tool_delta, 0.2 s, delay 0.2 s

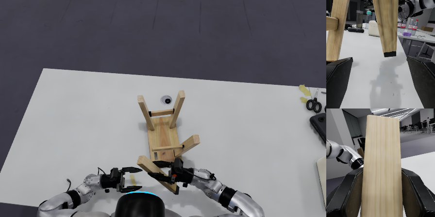R -37 818 228, -97 -17 15, 11 24 97, 34. L -87 911 217, 99 -12 5, 3 -16 -99, 59. Camera 1043, 0 87 49, 100 0 0

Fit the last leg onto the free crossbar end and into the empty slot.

R505499516507505497466 L502504510496500498499
